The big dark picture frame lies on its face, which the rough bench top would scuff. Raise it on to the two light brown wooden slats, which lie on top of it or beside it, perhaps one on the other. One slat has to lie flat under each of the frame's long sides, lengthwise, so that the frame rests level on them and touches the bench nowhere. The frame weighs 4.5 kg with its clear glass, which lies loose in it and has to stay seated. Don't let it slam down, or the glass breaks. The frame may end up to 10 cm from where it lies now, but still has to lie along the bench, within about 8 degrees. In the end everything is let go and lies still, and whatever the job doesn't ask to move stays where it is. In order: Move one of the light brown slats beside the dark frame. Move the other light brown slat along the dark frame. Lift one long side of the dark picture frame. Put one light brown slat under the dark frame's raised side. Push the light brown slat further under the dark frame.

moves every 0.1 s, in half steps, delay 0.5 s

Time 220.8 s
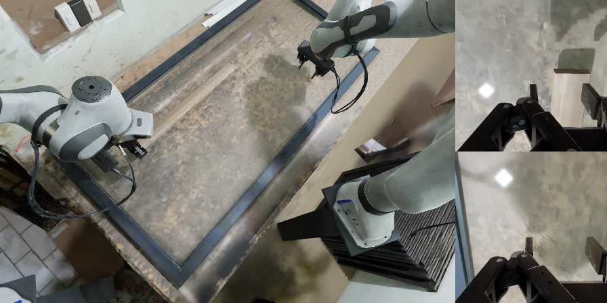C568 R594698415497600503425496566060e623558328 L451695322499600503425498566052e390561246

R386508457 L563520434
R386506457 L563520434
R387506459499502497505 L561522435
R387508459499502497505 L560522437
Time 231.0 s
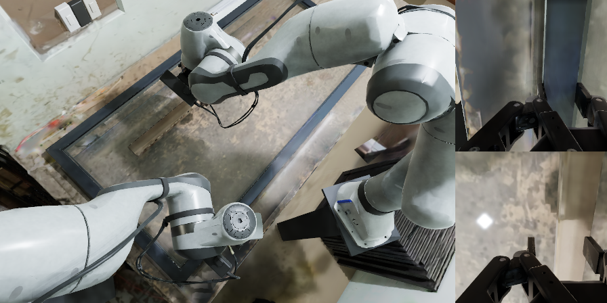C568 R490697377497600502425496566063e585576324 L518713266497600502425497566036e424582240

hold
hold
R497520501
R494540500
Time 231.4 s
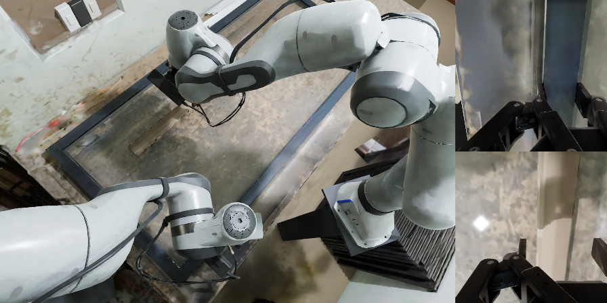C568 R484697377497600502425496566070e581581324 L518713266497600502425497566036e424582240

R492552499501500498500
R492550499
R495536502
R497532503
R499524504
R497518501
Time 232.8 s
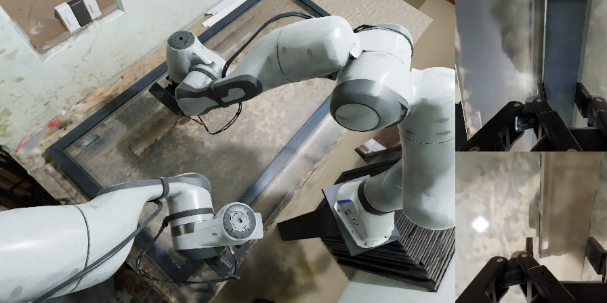C568 R483711377497600503425496566049e577588326 L518713266497600502425497566036e424582240

R500502500
hold
hold
hold
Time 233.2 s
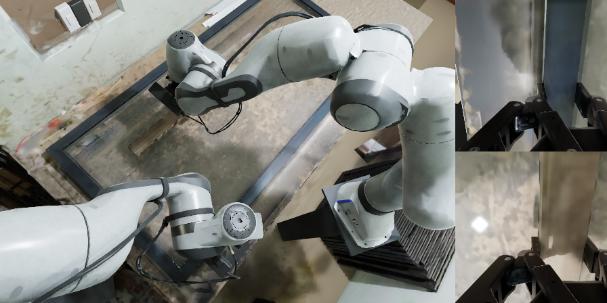C568 R483711377497600503425496566047e577587326 L518713266497600502425497566036e424582240

hold
hold
hold
hold
R500502500
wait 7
R500490500
R500478500
R508456501
R513436500
R562452500
R604480501
R637498505
R632492503499500502490
R629488499
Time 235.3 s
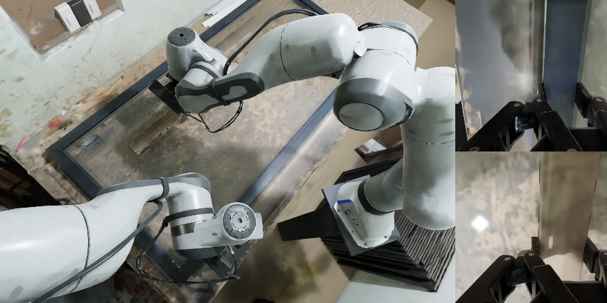C568 R485705377498600503425496566047e580583325 L518713266497600502425497566036e424582240

R628490501
R630492502
R630492502
R628490501
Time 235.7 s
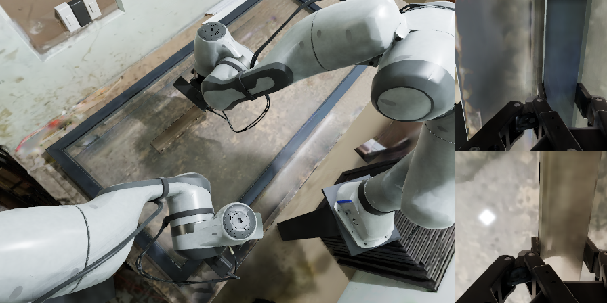C568 R510704378499600502425498566047e591571323 L518713266497600502425497566036e424582240

R629492504500500500490
R629492504
R627492503
R629492504
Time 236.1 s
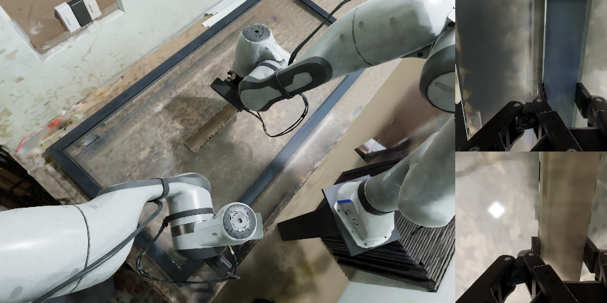C568 R537703378499600502425498566047e604561320 L518713266497600502425497566036e424582240

R629492504
R628494506
R628494506500498500490
R628494506
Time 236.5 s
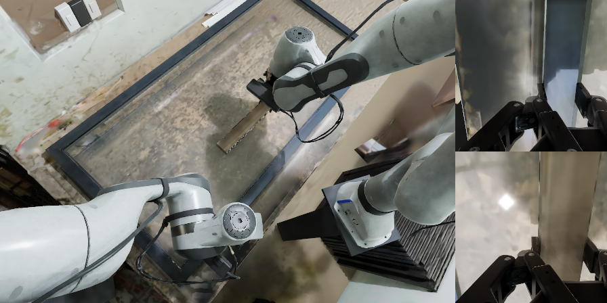C568 R565703379500600501425499567047e616555316 L518713266497600502425497566036e424582240

R628492508
R630494506
R631494505
R628494508
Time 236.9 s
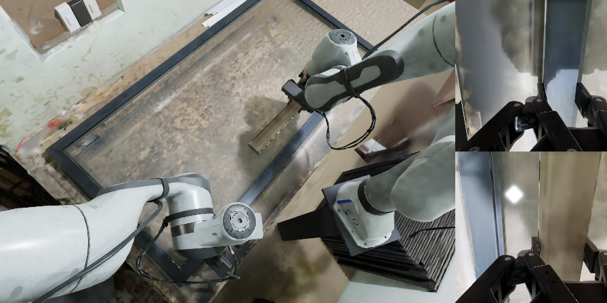C568 R593704380500600501425499567047e627552312 L518713266497600502425497566036e424582240

R623494508500498500490
R592514507
R560532506
R519546507
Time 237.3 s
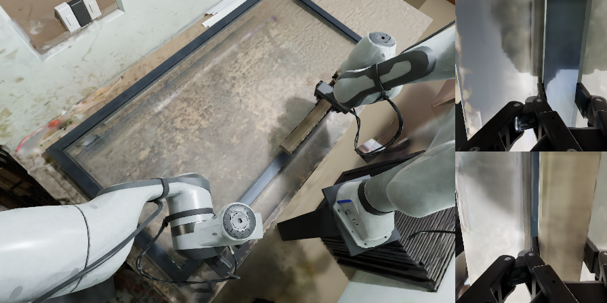C568 R621703381500600500425499567047e636550309 L518713266497600502425497566036e424582240

R503548510
R493536508
R493526506
R498516506
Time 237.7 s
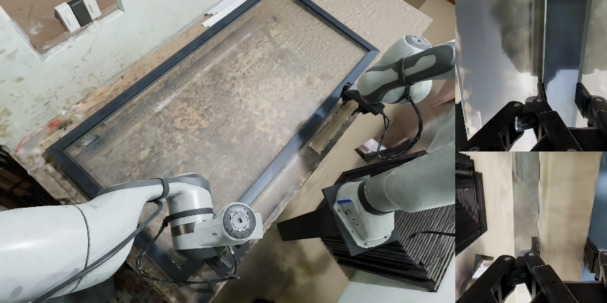C568 R642706381500600500425500566047e639551311 L518713266497600502425497566036e424582240

R498510506
R495504507
R495498507
R496496505
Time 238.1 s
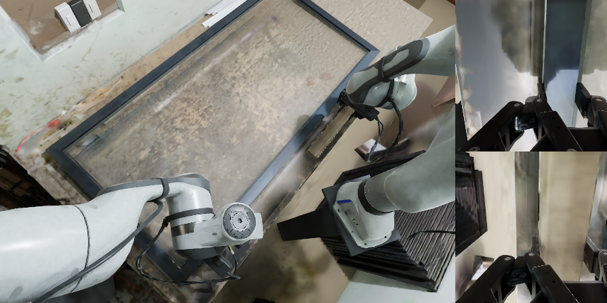C568 R642715381500600500425500566047e634554322 L518713266497600502425497566036e424582240

R497496503
R497496503
R497496503
R497496503
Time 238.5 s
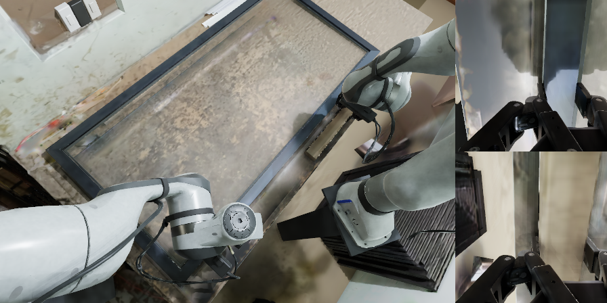C568 R642717381500600500425500566047e633555325 L518713266497600502425497566036e424582240

hold
hold
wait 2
R500500500500500500514
R500500500500500500511
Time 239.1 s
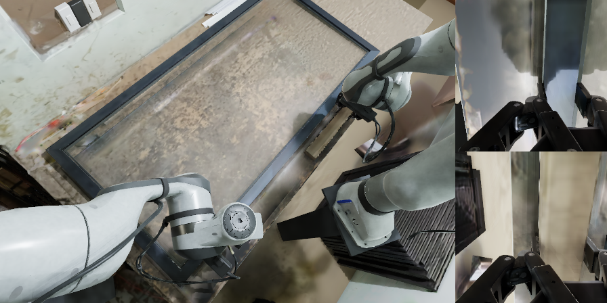C568 R642717382500600500425499566047e633555325 L518713266497600502425497566036e424582240

R500500500500500500511
R500502500500500500505
R503478499
R503454497
R507448492498482499505
R514464486498464499505
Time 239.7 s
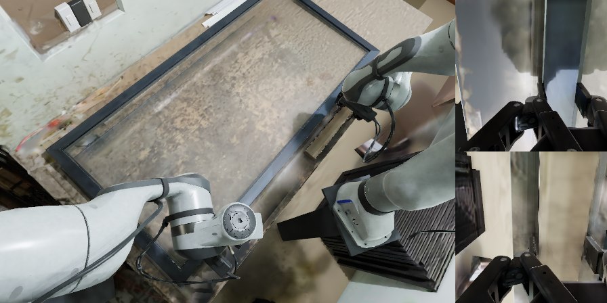C568 R642717382500600501425499566058e633555324 L518713266497600502425497566036e424582240

R521490491501450498509
R515496495501442498506
R513500494500440500511
R517500494500440500507
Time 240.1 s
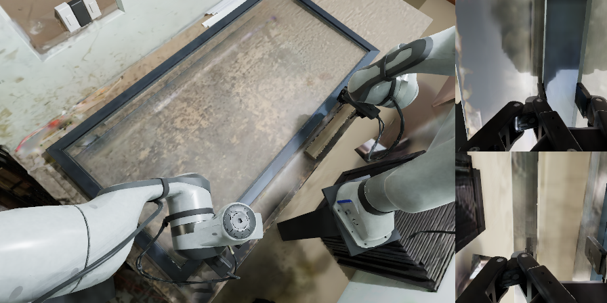C568 R642709382499600500421499561060e636553318 L518713266497600502425497566036e424582240

R518502492500440500511
R515500493500440500507
R515502493500440500510
R519502494500440500505
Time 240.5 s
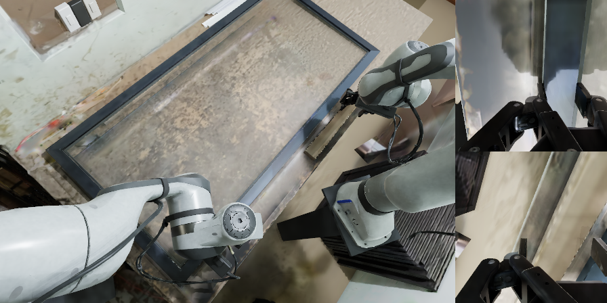C568 R645708380500600500403500524071e640551313 L518713266497600502425497566036e424582240

R517502494502440501500
R515504495503440499500
R513506494500444500500
R512506496500446500500
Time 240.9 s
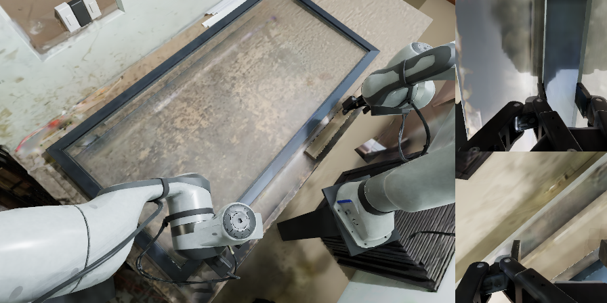C568 R648708379500600500402500478084e641551312 L518713266497600502425497566036e424582240

R514524497500466500500
R512542496501484498500
R505552498501492498500
R499548504
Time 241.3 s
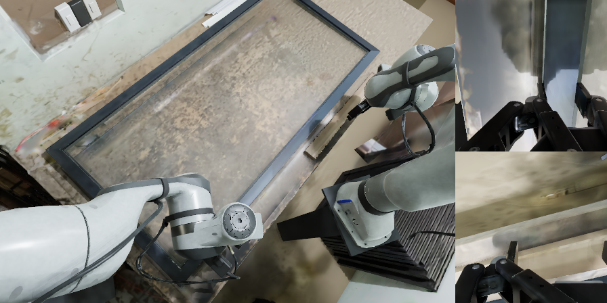C568 R651709377500600500422500438088e641551313 L518713266497600502425497566036e424582240

R500524504
R503508503
hold
hold
